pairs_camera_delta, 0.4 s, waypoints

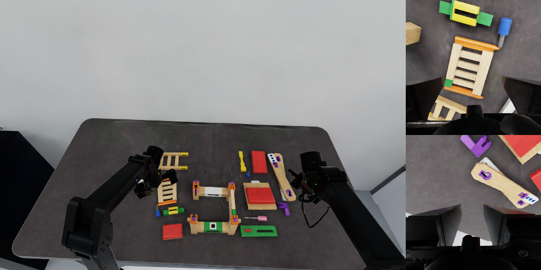R 379 207 797, 23 38 90, -67 -60 43, 29. L -172 223 882, 11 54 83, -91 39 -13, 87. Camera 886, 2 -66 -75

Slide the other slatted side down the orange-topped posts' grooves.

R: position x=-2 y=+0 z=+0 rotation rx=+0.2 ry=-0.9 rz=-0.4 grip=+1 | L: position x=+8 y=+21 z=+9 rotation rx=-4.0 ry=+0.5 rz=+7.5 grip=+1
